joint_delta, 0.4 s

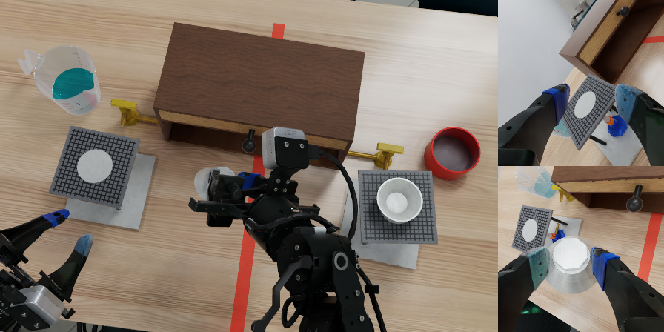R joints -2 6 -26 115 33 -20 -56, 275 29 201, 55 55 -62, 22 -82 -53, 34. L joints 42 -36 -6 83 19 8 -55, 191 208 170, 85 -53 -9, -42 -55 -72, 40. Camera 66 -31 899, 31 5 -95, 16 -99 0

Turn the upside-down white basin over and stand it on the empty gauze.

R565488645442763471400466 L523494521576362320493512
